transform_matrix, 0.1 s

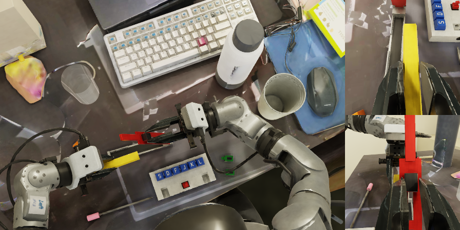R 249 25 127, 1 100 5, 100 -1 -1, 14. L 227 127 61, 0 -79 -62, -100 -4 5, 18. Camera 108 26 984, 19 -6 -98, -30 -95 0
right matrix: 0.009 1.000 0.014 0.249 -0.055 -0.014 0.998 0.025 0.998 -0.010 0.055 0.127; gripper: 0.014
left matrix: 0.062 -0.998 -0.003 0.227 -0.617 -0.036 -0.786 0.127 0.784 0.050 -0.618 0.061; gripper: 0.018

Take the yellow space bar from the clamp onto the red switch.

right matrix: 0.009 1.000 0.012 0.249 -0.055 -0.012 0.998 0.025 0.998 -0.010 0.054 0.127; gripper: 0.000
left matrix: 0.047 -0.998 0.048 0.218 -0.608 -0.067 -0.791 0.161 0.792 0.008 -0.610 0.080; gripper: 0.003
